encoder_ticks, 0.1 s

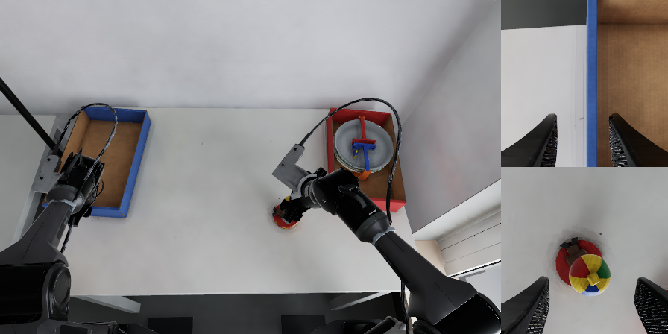R joints 27 87 -66 1 54 -26, 299 -127 150, 27 17 -95, 79 -60 12, 65. L joints 3 91 -60 26 59 -97, 296 393 100, 3 40 -92, 100 -4 2, 40. Camera -3 1 850, 48 -3 -87, 1 -100 3
2360,3043,1300,2065,2665,1754,65,2077,3079,1366,2342,2717,948,40

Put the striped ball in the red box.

2357,3052,1316,2063,2643,1751,65,2077,3079,1366,2343,2717,948,40
